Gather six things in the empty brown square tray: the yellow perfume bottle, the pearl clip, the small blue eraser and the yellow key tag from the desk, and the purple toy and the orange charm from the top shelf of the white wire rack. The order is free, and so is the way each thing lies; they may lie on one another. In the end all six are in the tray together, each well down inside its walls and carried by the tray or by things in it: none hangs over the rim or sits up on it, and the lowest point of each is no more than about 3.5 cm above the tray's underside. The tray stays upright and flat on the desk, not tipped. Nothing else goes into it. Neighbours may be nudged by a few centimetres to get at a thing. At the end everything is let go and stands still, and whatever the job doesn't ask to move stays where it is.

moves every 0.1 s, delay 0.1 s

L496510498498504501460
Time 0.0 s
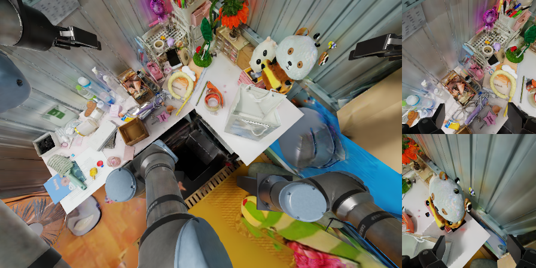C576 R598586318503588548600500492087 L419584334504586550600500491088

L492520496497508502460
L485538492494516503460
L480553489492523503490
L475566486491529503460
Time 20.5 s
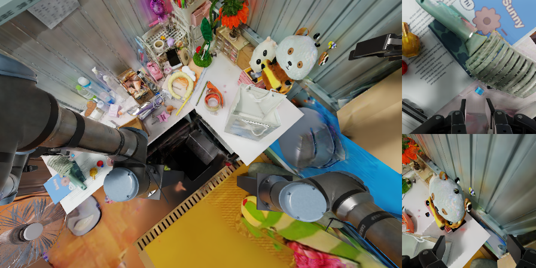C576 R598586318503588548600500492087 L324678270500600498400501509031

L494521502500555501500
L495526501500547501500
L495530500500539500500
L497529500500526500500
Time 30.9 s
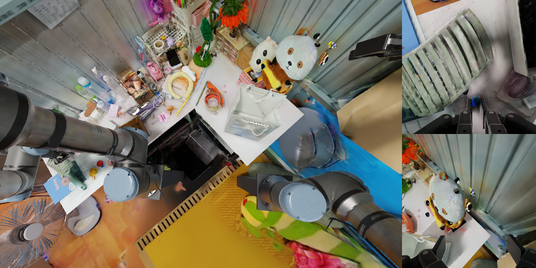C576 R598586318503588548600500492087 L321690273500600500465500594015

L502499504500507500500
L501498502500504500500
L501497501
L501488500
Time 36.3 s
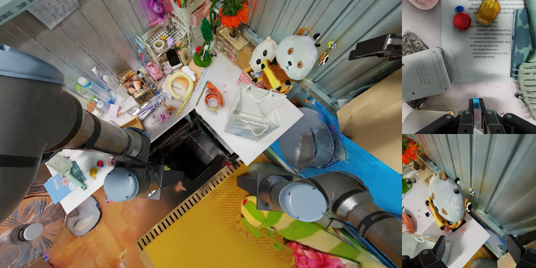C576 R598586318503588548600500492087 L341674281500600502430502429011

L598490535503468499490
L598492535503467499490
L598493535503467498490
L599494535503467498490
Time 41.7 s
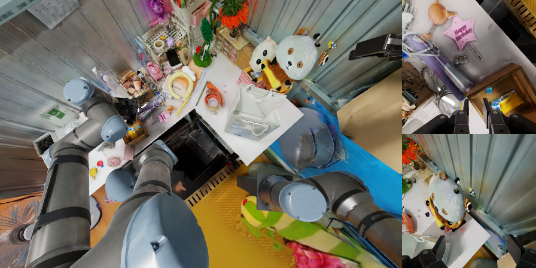C576 R598586318503588548600500492087 L412667316498599511492511401033

L540446584502519507500
L541448586502520508500
L542449587502520508500
L542450588501521508500
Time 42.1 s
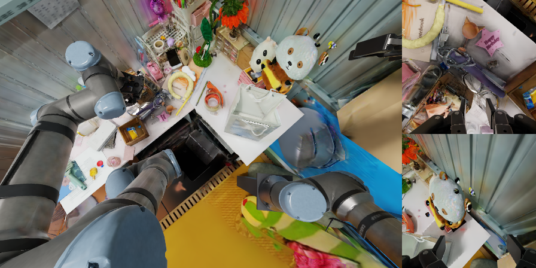C576 R598586318503588548600500492087 L421653337494599514475512404032

L542450588501521508500
L542452589501521508500
L542453589500521508500
L542461592499521509500
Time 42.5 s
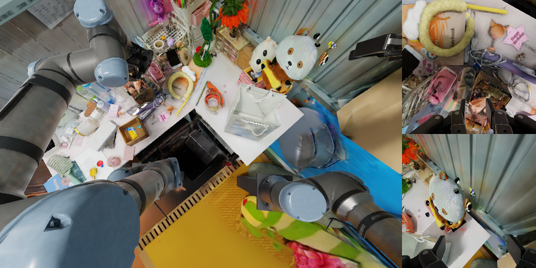C576 R598586318503588548600500492087 L430641358490598516458510410032

L542468594498521510500
L541478597497521510500
L541486599496521510500
L539492594495520510500
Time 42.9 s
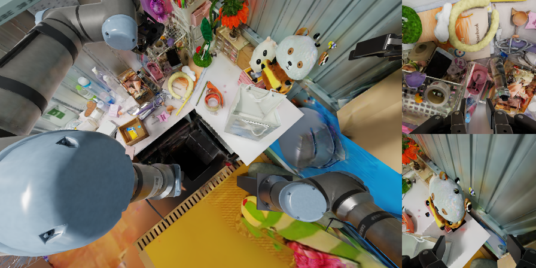C576 R598586318503588548600500492087 L440633381485597517442505419032

L536496590495519510500
L530498574496516508500
L524500560496513506500
L517501540497509504500
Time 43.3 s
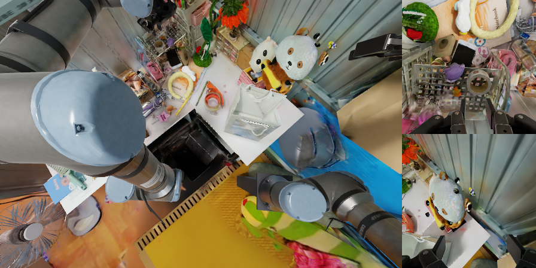C576 R598586318503588548600500492087 L448632401480597516430497428032

L510501524498505503500
L506501513499503502500
L503501506
L502502503
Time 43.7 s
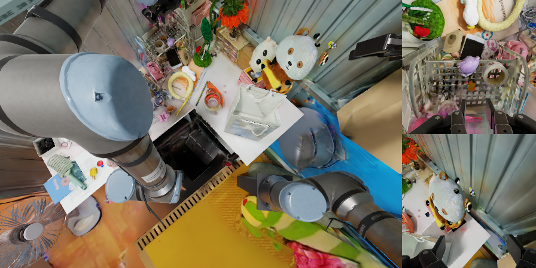C576 R598586318503588548600500492087 L450632407479596515428495431032

L501502502
L501502501
hold
hold
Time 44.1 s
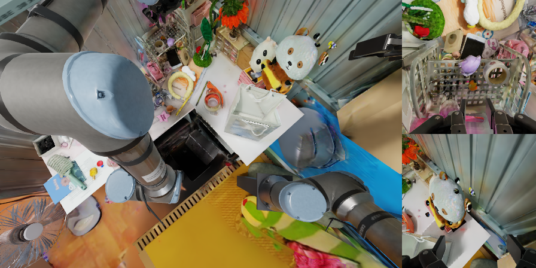C576 R598586318503588548600500492087 L450632408478596515427494432032

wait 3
L499511499502497502500
L499523499504495504500
L495539504505491505500
L491551510506487506500
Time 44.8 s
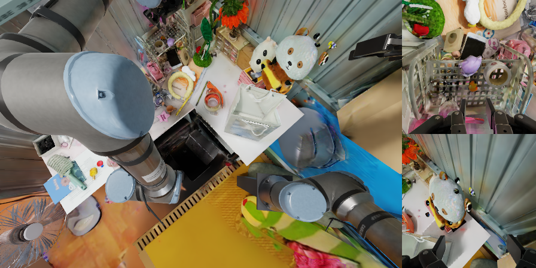C576 R598586318503588548600500492087 L450635408476596516429494430032

L488551512505489505500
L486549512504491503500
L488539510502495502500
L490531507
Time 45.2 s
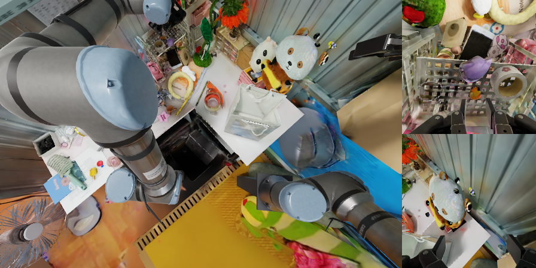C576 R598586318503588548600500492087 L447647410471594518436495424032

L492520504
L495512502
L497507501500500500468
L498504500500500500468
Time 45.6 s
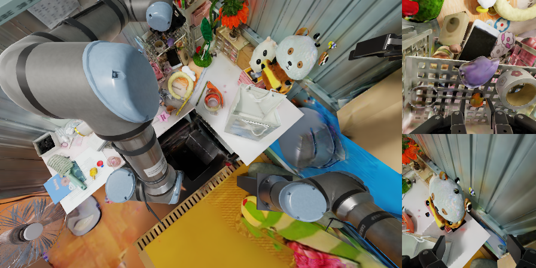C576 R598586318503588548600500492087 L446652412470594518436495423032

L498503500500500500468
L499502500
L499501500500500500475
L500501499499500500485
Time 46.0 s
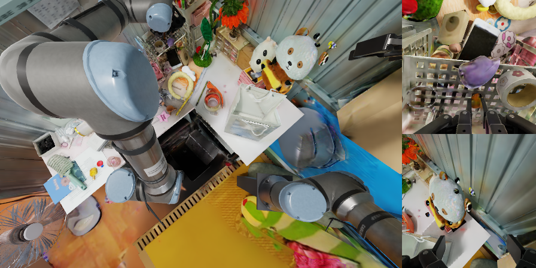C576 R598586318503588548600500492087 L446652412470594519436495423016

L500501499499500500485
L500501499499500500485
L500500499499500500515
L500500499500500500515
L499501500500502497515
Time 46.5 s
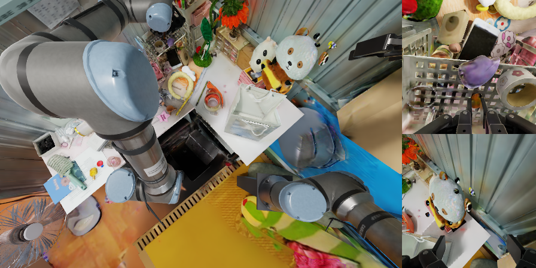C576 R598586318503588548600500492087 L445652412470594518436495423016

L499501500499504495515
L498502500499505493515
L498501501500507492500
L499501500500505494500
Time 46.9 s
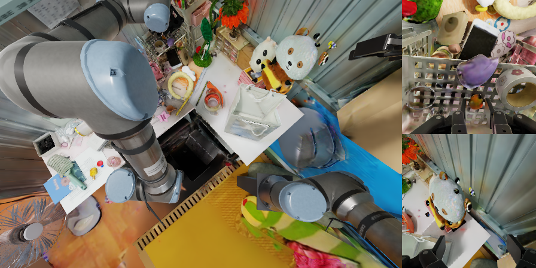C576 R598586318503588548600500492087 L445653412475595519434497425030

L499500500500504495500
L499500500500502497470
L500500499500501499470
L500500499500500499470
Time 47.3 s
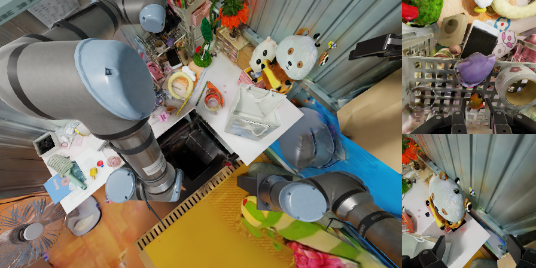C576 R598586318503588548600500492087 L445653412479596520431500427030

hold
L501499499499500500477
L501496498499500500481
L501496498499500500481
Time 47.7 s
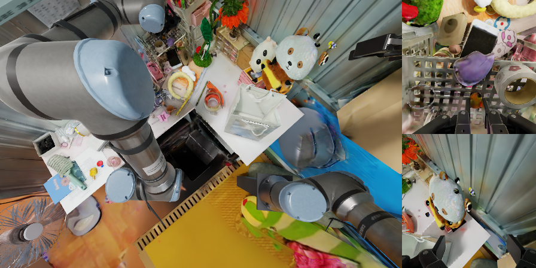C576 R598586318503588548600500492087 L444653412479596519431500427019

L501496498500500500481
L501496499
L501496500
L501496500
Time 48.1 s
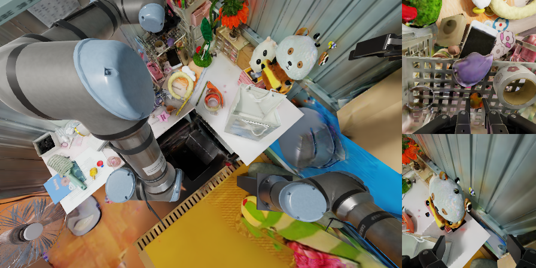C576 R598586318503588548600500492087 L444653412479596519431499427019

L501496500
L501496500
L501497500
hold
hold
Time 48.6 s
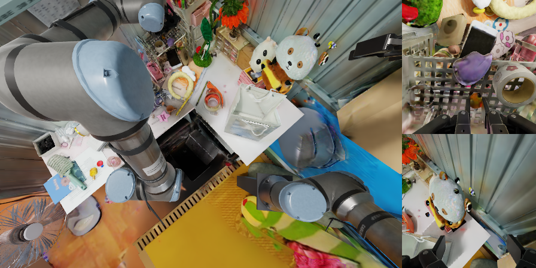C576 R598586318503588548600500492087 L445652412479596519432500427019

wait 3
L500492500
L501482500
L504472492500498499490
L507464484500496498490
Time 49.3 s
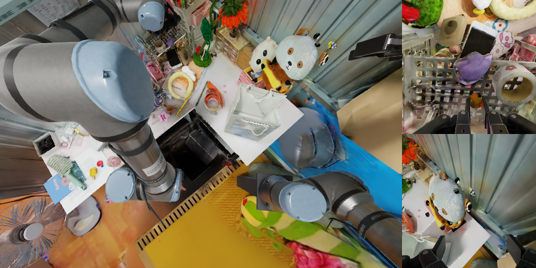C576 R598586318503588548600500492087 L445649411479596519432500427019

L513466462500489497490
L519470442500483495490
L519485422500476493490
L518499409500472492490
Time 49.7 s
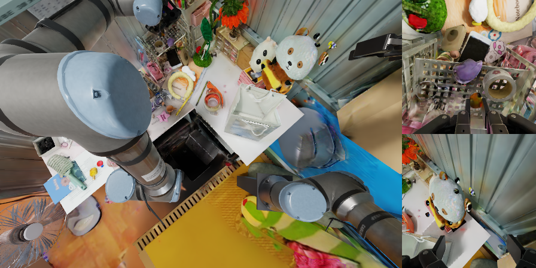C576 R598586318503588548600500492087 L448642404480596518437501422019

L505513401500472493490
L491522398499473493490
L476528399499475494490
L465531400498477495490
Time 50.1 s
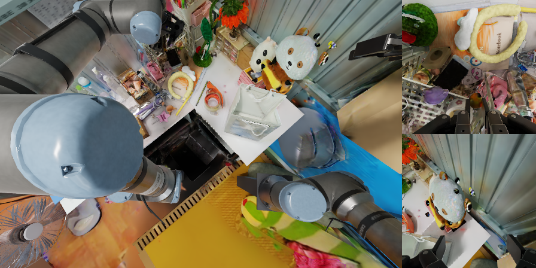C576 R598586318503588548600500492087 L449644378482598513459505409019

L458533402498478496490
L454534402498479497490
L452534403498479497490
L450534403498480497490
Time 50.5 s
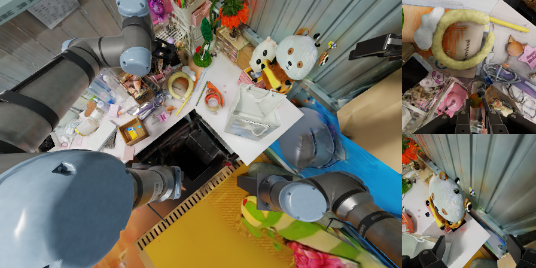C576 R598586318503588548600500492087 L439652354484598508477504403019

L450535404498480497490
L450535404497480497490
L450535404497480498490
L450535404497480498490
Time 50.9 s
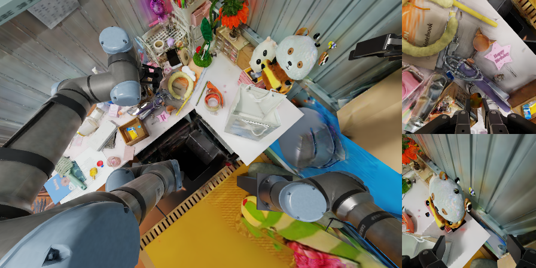C576 R598586318503588548600500492087 L426660331485599503493502400019

L453533409497481499490
L456532413498482499490
L464527428498485499490
L471522442498488499490
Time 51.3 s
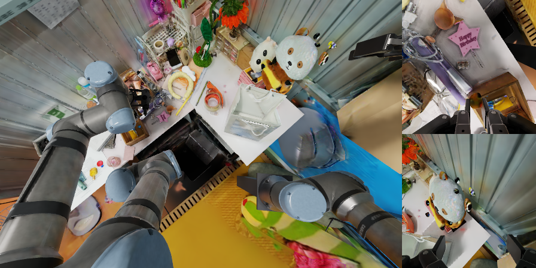C576 R598586318503588548600500492087 L415667309486599499509501400019

L482515461499492499490
L489510476499495499490
L495506487
L498503494
